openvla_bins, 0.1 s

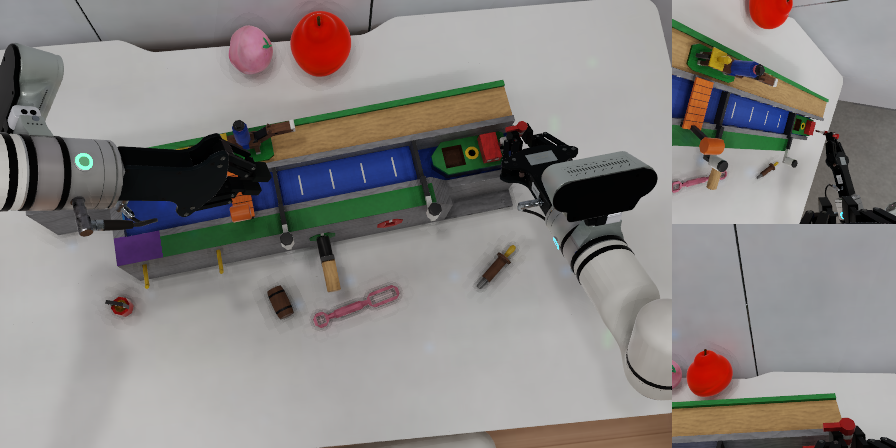R 221 -107 840, -20 -67 71, 98 -20 8, 11. L -78 -43 657, 76 -1 65, 52 -58 -63, 14. Camera 932, 0 -25 -97

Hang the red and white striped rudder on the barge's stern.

129 128 130 129 129 129 0 128 128 128 133 128 132 55
